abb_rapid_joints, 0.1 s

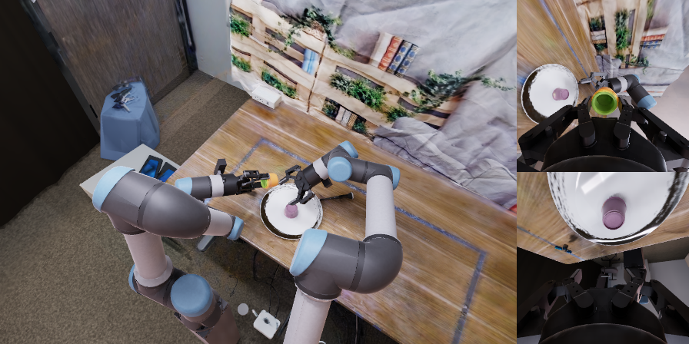R joints -163 -51 71 -76 -50 37, 494 213 158, -60 49 -63, -57 -82 -8, 85. L joints -170 -79 145 -224 -137 293, 436 281 264, 75 -61 -26, 13 -25 96, 52. Camera -93 -58 1262, 46 31 -83, 56 -83 0
T_ROB_R: MoveAbsJ [-162.8,-51.1,71.5,-75.9,-49.7,36.9], vmax, fine, tool0;
T_ROB_R: g_MoveTo 84.7;
T_ROB_L: MoveAbsJ [-170.0,-78.8,145.1,-224.1,-136.8,292.9], vmax, fine, tool0;
T_ROB_L: g_MoveTo 52.5;

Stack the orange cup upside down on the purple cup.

T_ROB_R: MoveAbsJ [-163.4,-47.6,65.8,-62.4,-44.0,28.9], vmax, fine, tool0;
T_ROB_R: g_MoveTo 84.8;
T_ROB_L: g_MoveTo 12.4;
